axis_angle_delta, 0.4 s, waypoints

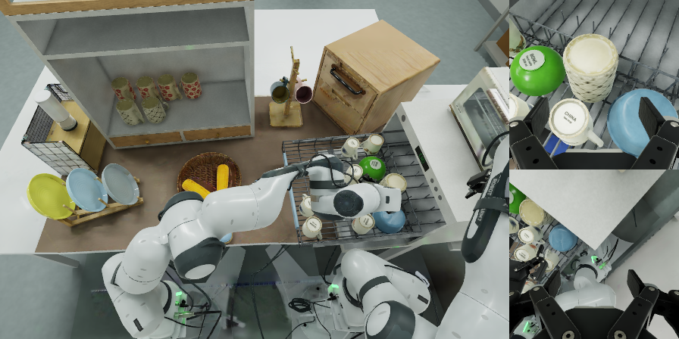R 137 -585 431, -1 0 -100, -73 -68 1, 88. L 281 -449 228, 37 -65 -67, -87 -49 -1, 88. Camera -89 18 1090, 49 -2 -87, -5 -100 0

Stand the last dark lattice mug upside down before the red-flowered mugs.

right position: 0.0 0.0 0.0; gripper: 8.8
left position: 1.6 -2.7 -0.2; rotation: -0.63 -0.37 0.68 3.0
